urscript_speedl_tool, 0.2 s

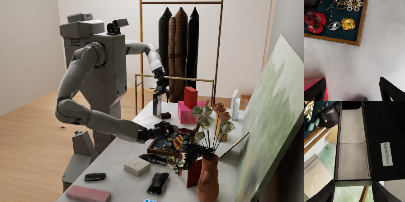R 114 733 1499, 76 13 63, -27 -83 49, 49. L 78 698 1889, 9 87 -48, -97 18 13, 73. Camera 888, 0 34 94, 100 0 0

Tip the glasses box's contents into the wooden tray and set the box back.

speedl(in_tool([-0.019, 0.023, -0.003, 0.27, -0.02, 0.36]), a=5) # right
rq_move(232) # right
speedl(in_tool([0.000, 0.000, 0.000, 0.00, 0.00, 0.00]), a=5) # left
rq_move(51) # left
